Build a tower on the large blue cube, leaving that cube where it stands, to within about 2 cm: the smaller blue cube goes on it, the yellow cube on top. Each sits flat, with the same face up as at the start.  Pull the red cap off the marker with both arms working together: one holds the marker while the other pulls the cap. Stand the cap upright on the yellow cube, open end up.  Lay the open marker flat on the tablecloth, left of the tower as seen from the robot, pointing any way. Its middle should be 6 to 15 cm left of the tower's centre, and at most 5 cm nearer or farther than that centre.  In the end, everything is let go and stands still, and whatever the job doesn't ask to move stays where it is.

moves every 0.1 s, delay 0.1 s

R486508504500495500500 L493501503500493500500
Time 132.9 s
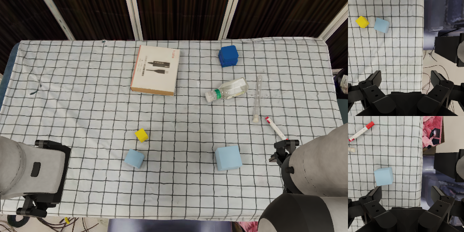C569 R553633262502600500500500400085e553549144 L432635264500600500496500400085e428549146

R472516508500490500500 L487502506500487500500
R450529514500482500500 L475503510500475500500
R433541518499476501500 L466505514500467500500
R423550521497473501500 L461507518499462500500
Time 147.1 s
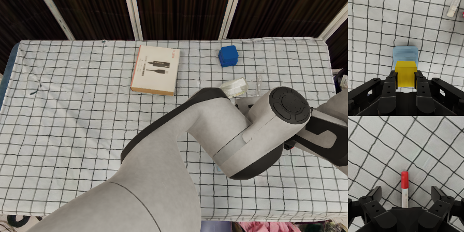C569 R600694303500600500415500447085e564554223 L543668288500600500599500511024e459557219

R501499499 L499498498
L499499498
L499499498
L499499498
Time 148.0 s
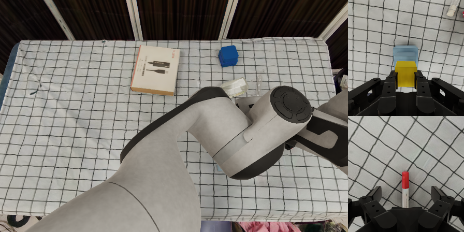C569 R600694303500600500415500447085e564554223 L543667288500600500599500511024e458556219

hold
L499501499
L499501499
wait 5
R501509501500500500460 L501506499
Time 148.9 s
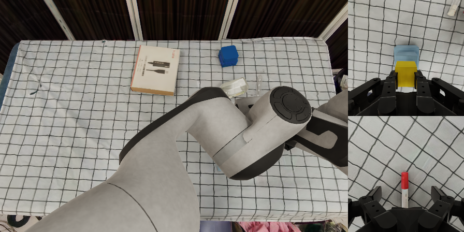C569 R600694303500600500415500447085e564554223 L543667288499600500599501511024e458556219

R501519501500500500460 L501512497
R501526502500500500461 L501517498
R502531504500500500476 L502520499
R502533506501500500492 L503516501
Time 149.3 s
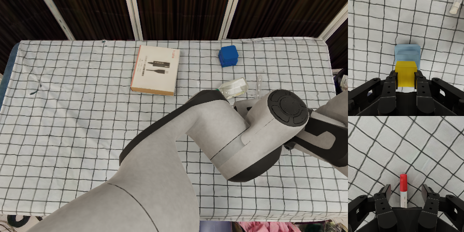C569 R600698301500600498415499447045e565556225 L542670286499600500599501511024e458556219

R501531507 L504512503
R501524508 L505509505
R501516509 L506507506
R501510510 L505507505
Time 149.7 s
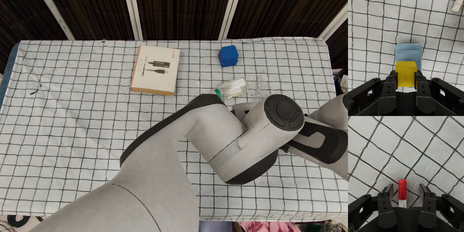C569 R600703300501600498415500447045e565558228 L542672286500600500599500510024e459557219

R502507511 L505505504
R502506511 L504503504
R501506510 L503500503
R502507509 L503498503500499500540
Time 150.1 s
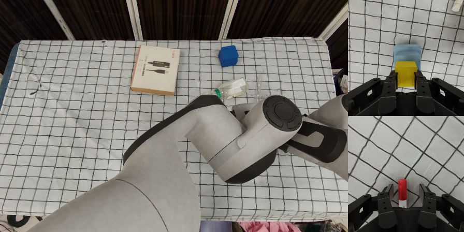C569 R600703302500600499415500447045e565558229 L543673287500600500599500510024e459557220

R502507506 L502498501500499500540
R503505503500501500460 L501499499500499500540
R502503501500501500460 L500500498500499501538
R501500500500500500460 L499486497500499501527
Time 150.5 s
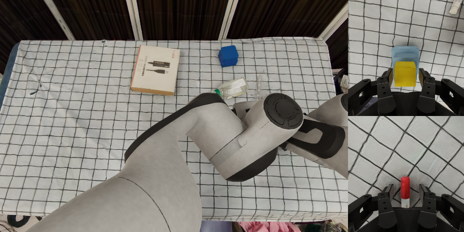C569 R601705303500600500415500447029e566560230 L543673287500600500599500510057e459558220

R499498500500500500471 L499472498499499500515
R499497499500500500484 L490453507500501494482
R499498499500500500484 L480439515500502487479
R499498499500500500484 L463437526499505477482
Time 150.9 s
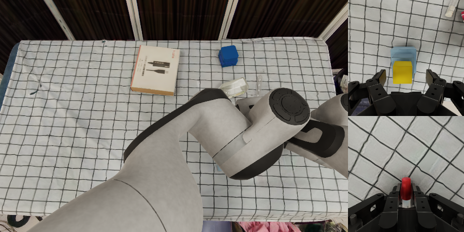C569 R601705304500600500415500447016e566560231 L544665290504600501599496511055e456556218

R498498498 L450439536500507469500
R498484497500501501490 L440448540502507465500
R497470497 L437457539504507464500
R492446496499505506490 L447467530505506469500
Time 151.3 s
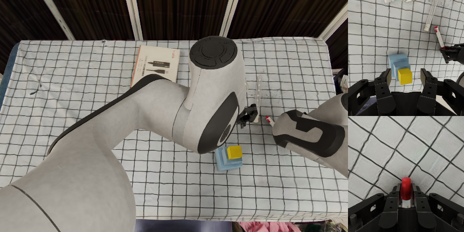C569 R601704304500600500415500447016e566558229 L531647305538593498593462505051e446550214

R487426495499509510490 L459473522505505474500
R479413493499513513490 L478483508504503484500
R474409492498516515490 L492490496502502491500
R459419489497517516490 L500494489501502496500
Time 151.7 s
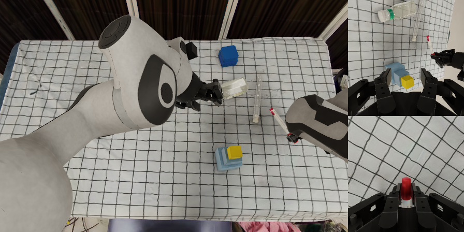C569 R596684305488599500412490454016e564552219 L520641314555583500583445501051e440548212

R447430487496517516490 L503495487501502497500
R435447487496517515490 L500496488501502497500
R426459486495516515490 L497496490
R421467484494515514490 L495497492
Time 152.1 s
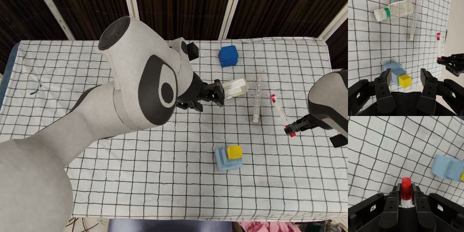C569 R580664304472596501409473468016e561546206 L522641312557582499582443500051e440548212

R419470481493515514490 L494497494
R420469480492515514490 L496498496
R421467480492515514490 L499499498
R421470480492514514490
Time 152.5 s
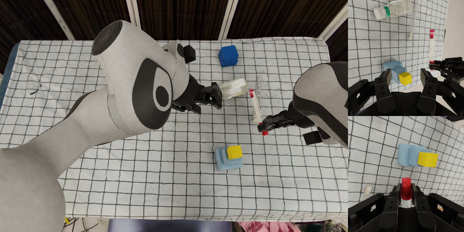C569 R552655302455589501412456484016e557543198 L520640310557582500582443499051e439547209

R421473480491514514490 L502501501
R431484480491513512490 L502501502
R441494481492511510490 L501501502
R464500484494508506490 L501501502
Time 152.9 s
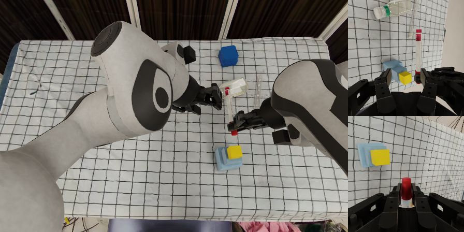C569 R533650299445583500417445494016e555542194 L520640310557582500582443499051e439547209

R482501488496506503490 L501501502
R495500491497505501490 L501501502
R499498494498504500490 L501501502
R500497494498504500490 L501501502
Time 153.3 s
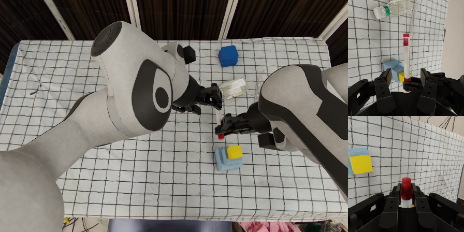C569 R529651297442582499418442497016e554542193 L520640310557582500582443499051e439547209

R500497494498504500490 L501501502
R499498494499503500490 L501501502
R499498495 L501501502
R498498496 L501501502
